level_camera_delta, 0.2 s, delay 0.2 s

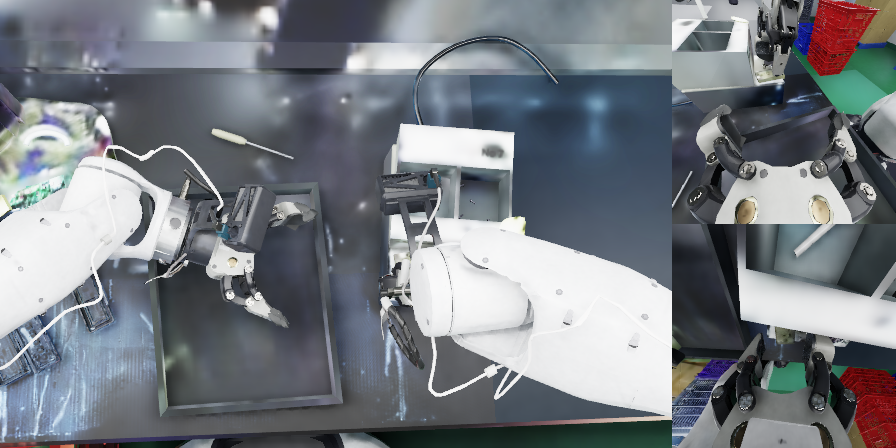R 166 841 106, -3 99 16, 99 1 13, 55. L 35 841 115, 95 19 -25, -24 -7 -97, 120. Camera 958, 8 98 20, 100 -9 0

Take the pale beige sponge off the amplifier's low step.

R499517501499498500495 L500500500500500500500
